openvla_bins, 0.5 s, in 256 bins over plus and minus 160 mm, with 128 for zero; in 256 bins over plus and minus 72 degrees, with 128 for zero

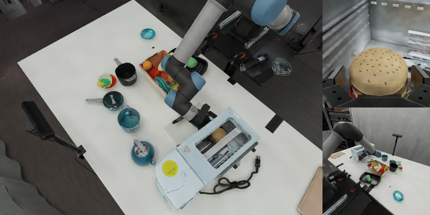R 267 127 980, 78 60 17, -51 77 -38, 79. Camera 1018, 0 -45 -89

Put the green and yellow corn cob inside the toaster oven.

55 71 118 129 129 130 236
